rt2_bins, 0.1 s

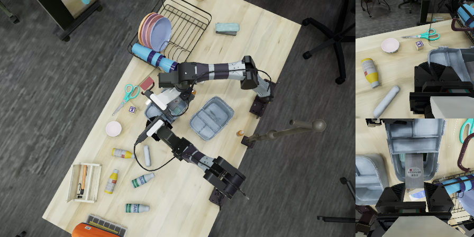R 385 -40 134, 8 3 -100, 96 -29 7, 56. L 460 133 93, 82 -26 -51, -30 -96 0, 4. Camera 239 257 1244, 9 -16 -98, -90 -45 -1

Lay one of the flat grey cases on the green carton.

0 130 130 126 139 124 124 213 128 128 128 128 128 128 255
